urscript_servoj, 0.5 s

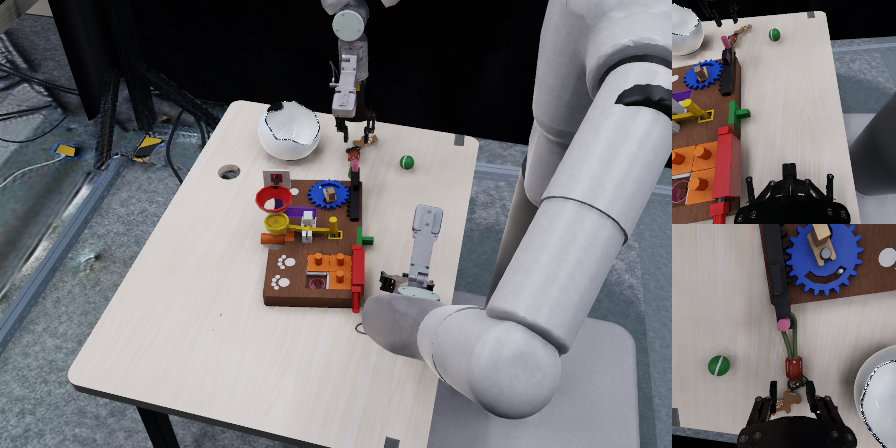R joints 73 43 -113 -73 23 17 51, 398 -260 70, -9 14 -99, 99 9 -8, 36. L joints -37 60 101 -98 -25 -11 -11, 228 88 51, 13 -78 -61, -99 -9 -10, 0. Camera 167 853 984, 17 -67 -72, -97 -24 0
servoj([1.2731, 0.7420, -1.9776, -1.2827, 0.3973, 0.2945, 0.8837]) # right
rq_move(125) # right
servoj([-0.6448, 1.0547, 1.7542, -1.7162, -0.4323, -0.1969, -0.1997]) # left
rq_move(255) # left

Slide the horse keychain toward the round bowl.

servoj([1.2622, 0.6796, -1.9773, -1.2173, 0.3568, 0.2519, 0.9234]) # right
